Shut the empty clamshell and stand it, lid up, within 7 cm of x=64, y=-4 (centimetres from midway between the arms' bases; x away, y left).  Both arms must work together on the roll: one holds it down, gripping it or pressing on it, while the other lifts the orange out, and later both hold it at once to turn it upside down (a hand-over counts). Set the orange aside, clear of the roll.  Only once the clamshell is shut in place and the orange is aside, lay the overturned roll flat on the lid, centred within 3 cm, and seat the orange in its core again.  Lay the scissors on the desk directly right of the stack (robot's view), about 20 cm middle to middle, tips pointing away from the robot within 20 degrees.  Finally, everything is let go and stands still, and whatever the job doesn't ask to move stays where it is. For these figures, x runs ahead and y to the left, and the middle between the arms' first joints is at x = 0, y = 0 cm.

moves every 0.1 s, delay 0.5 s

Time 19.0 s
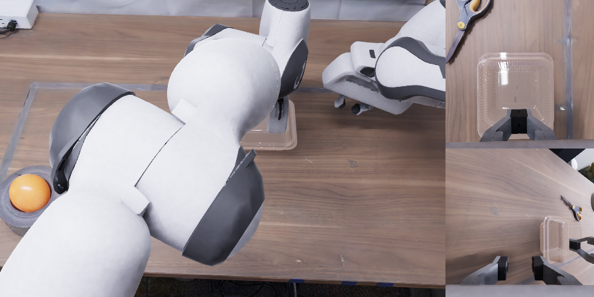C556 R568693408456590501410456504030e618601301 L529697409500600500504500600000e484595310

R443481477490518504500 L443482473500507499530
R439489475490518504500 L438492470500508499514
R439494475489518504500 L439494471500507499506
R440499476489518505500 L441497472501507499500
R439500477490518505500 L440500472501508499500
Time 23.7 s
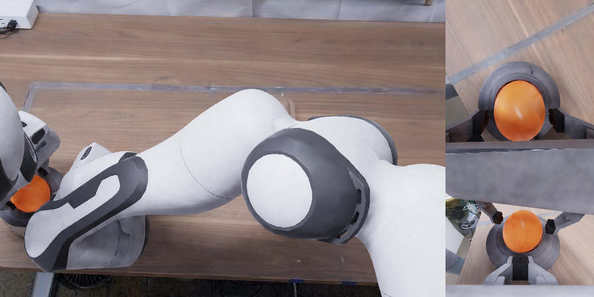C556 R418703358431570520529501596000e528604316 L406699362500600500552500586078e438561294

L500500501500500501495
L500500500500500501495
L500500500500500500505
hold
hold
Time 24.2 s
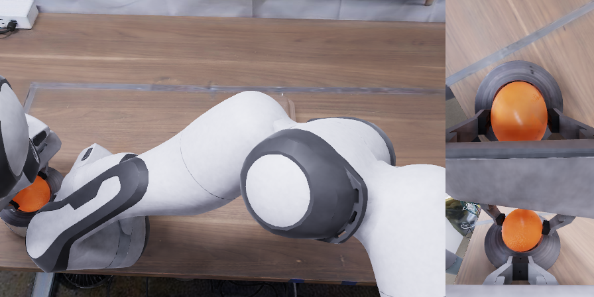C556 R418703358431570520529500596000e528605316 L406700362501600500552500585067e438562295

hold
hold
hold
hold
hold
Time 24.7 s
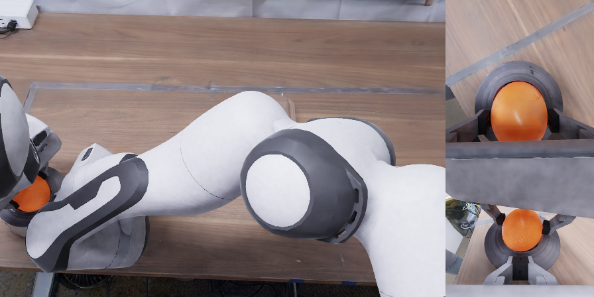C556 R418703358431570520529500596000e528605316 L406700362500600500552500585067e438562295

R500503500
R500505500
R501505500
R501505500
R501505499
R501505499
R501505499
R501505499
R501505499
R501505499
R501505499 L500489500
R501505499 L500478500
R501505499 L503464507500504501500
R501505499 L505460513499508501500
R501505499 L511477531499517501500
R501505499 L515493546499524500500
